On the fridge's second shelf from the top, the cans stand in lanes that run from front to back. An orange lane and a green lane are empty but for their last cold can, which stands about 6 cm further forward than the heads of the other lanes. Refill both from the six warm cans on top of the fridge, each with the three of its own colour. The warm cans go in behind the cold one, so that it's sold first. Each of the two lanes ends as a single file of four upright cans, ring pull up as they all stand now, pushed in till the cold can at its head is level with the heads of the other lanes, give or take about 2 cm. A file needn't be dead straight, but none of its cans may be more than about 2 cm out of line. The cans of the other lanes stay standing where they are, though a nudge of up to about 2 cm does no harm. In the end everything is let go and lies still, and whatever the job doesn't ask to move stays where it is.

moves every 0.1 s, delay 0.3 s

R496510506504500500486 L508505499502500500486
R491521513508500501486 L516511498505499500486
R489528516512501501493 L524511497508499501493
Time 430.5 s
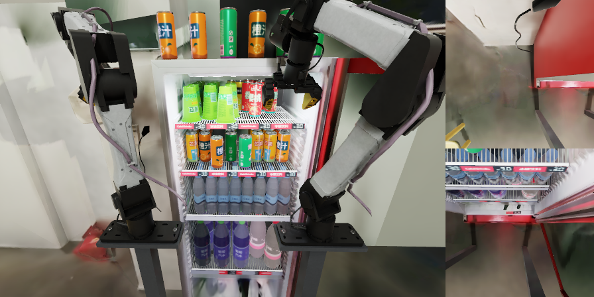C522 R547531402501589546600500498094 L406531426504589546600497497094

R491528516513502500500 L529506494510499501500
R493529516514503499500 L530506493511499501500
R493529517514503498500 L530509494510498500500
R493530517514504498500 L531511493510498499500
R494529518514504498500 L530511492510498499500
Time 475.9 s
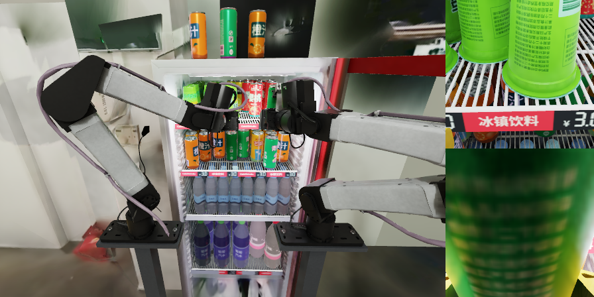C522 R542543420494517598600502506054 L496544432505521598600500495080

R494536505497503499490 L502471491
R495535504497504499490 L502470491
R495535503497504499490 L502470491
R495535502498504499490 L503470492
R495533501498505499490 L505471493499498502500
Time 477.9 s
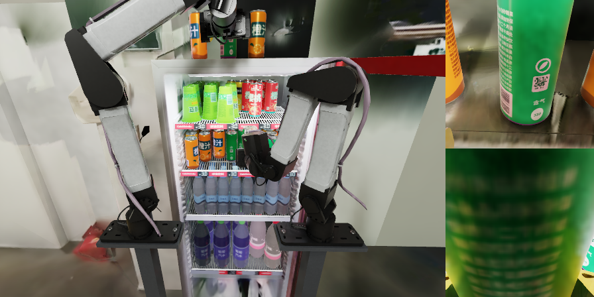C522 R524580431499520598600501501054 L502480423505518598600494496080

R499504502501503501490 L512519515495502510500
R499503503501503502490 L513521511495502510500
R499504503501504501490 L512520510495501509500
R500505503501504501490 L510519509495501508500
R500505503501503501490 L509519509495501508500
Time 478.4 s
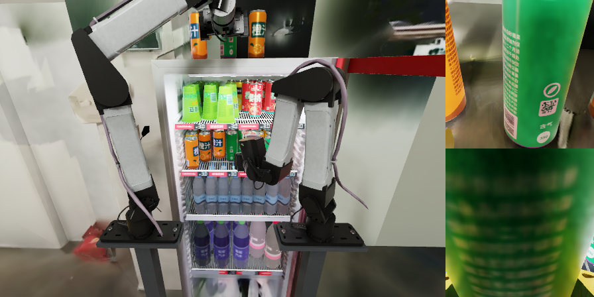C522 R523584432500521598600500500054 L502478428504518598600494497080

R501503501501503501490 L509520509495501508500
R502501499500503501490 L508516507496501506500
R503499499501503501490 L506511504498501504500
R503499498501503501490 L502507502
R504499498501503501490 L500505501
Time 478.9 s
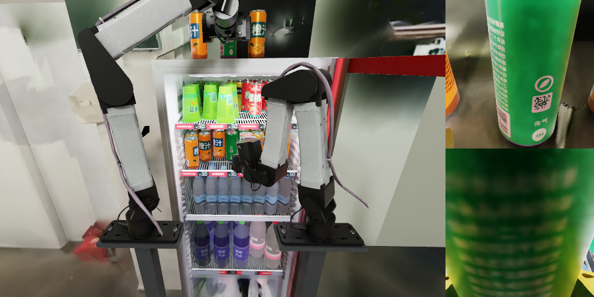C522 R521587433500521598600500500054 L503481429504520598600498496080

R504499498501503500490 L500503501
R503499498
R503500498
R502500499
R502501499
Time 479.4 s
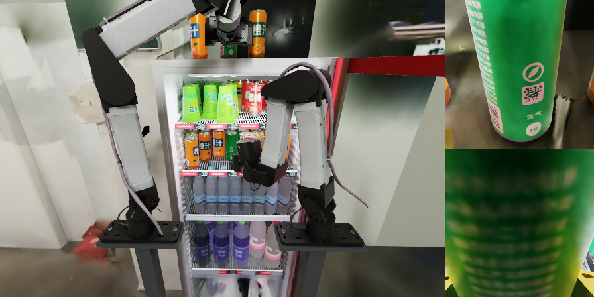C522 R521586433502521598600501498054 L505483430504522597600501495080

R501501499 L498499499
R500502499 L498499499
L498498499
L498498499
L498498499
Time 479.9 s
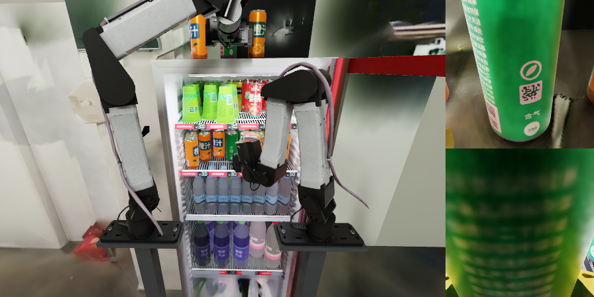C522 R522586433503520598600501497054 L505484430504522597600502495080

L498498499
hold
hold
hold
hold
